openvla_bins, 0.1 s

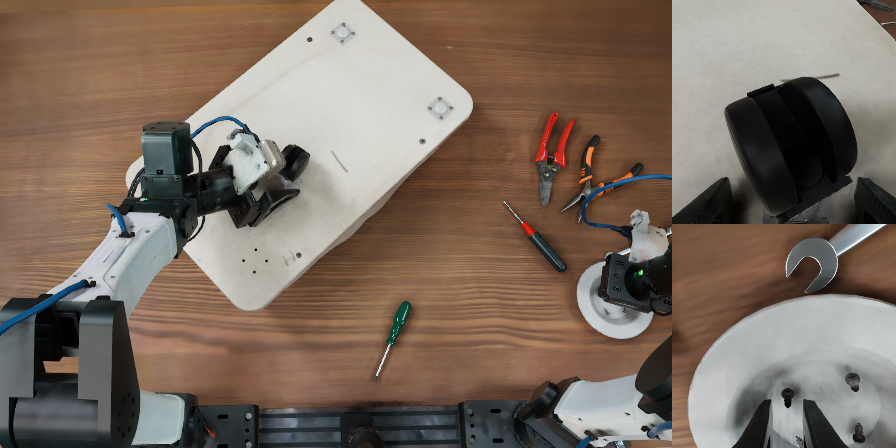R 426 106 889, -9 26 96, 97 26 2, 14. L -80 -71 837, 76 -24 60, 47 85 -25, 59. Camera 909, -1 -30 -95

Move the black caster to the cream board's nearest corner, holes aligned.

128 128 128 128 128 128 36 128 128 128 128 129 128 160
